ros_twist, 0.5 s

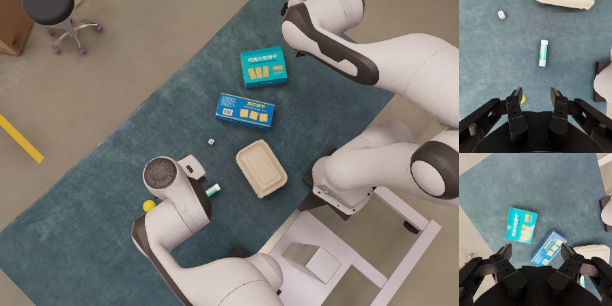R 377 -365 322, 3 2 -100, -92 39 -2, 85. L 302 176 212, 0 2 -100, -99 11 0, 50. Camera 119 156 1233, 16 -16 -97, -71 -71 0

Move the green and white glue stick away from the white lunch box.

right_twist: {linear: {x: 0.035, y: -0.097, z: 0.000}, angular: {x: 0.00, y: 0.01, z: -0.31}}
right_gripper: {position: 0.085}
left_twist: {linear: {x: -0.032, y: -0.062, z: -0.091}, angular: {x: 0.02, y: 0.03, z: -0.09}}
left_gripper: {position: 0.050}
